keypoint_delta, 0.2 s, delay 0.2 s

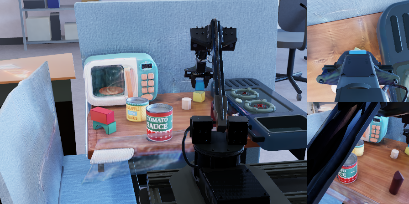R 147 382 1212, 0 94 34, 100 1 -2, 29. Camera 442, 0 35 94, 100 1 0

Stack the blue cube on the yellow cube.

R496502498511501500491500501
